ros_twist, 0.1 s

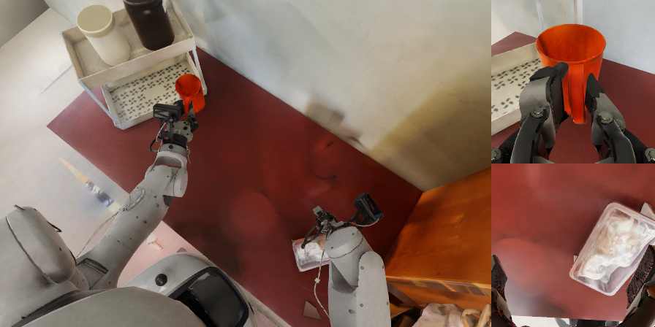R 466 -30 138, 30 22 -93, -5 -97 -24, 119. L 389 507 174, 75 66 -7, 66 -75 0, 15. Camera 232 51 966, 20 24 -95, 76 -65 0

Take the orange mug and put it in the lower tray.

right_twist: {linear: {x: -0.002, y: -0.133, z: -0.072}, angular: {x: -0.03, y: 0.21, z: -0.56}}
right_gripper: {position: 0.121}
left_twist: {linear: {x: 0.042, y: 0.219, z: 0.014}, angular: {x: 0.03, y: 0.00, z: 0.61}}
left_gripper: {position: 0.000}
